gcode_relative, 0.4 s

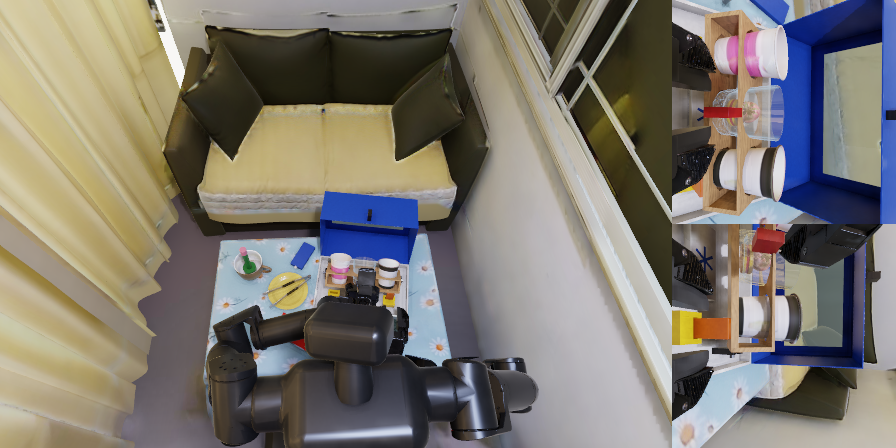R 352 -172 92, 96 -16 -25, -16 -99 1, 37. L 400 -72 170, 71 -10 -70, -15 -99 -1, 33. Camera -143 45 1392, 54 -3 -84, -5 -100 1

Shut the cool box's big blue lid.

T1 G91 G1 X0.0 Y0.0 Z0.0 A0.0 B0.0 C0.0 S37.6
T2 G91 G1 X0.0 Y0.3 Z0.1 A0.0 B0.0 C0.0 S34.4
